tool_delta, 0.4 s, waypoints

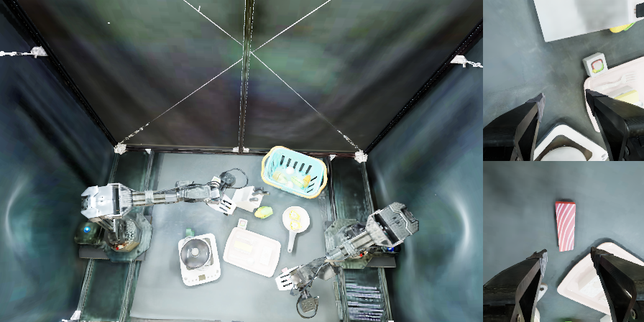R 221 1183 63, -1 100 -1, -95 -1 -30, 47. L -44 1134 324, 26 96 7, 83 -19 -52, 45. Camera 1258, 2 90 43, 100 -3 0

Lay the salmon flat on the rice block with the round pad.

R498497503501500501501 L499497509501498500499
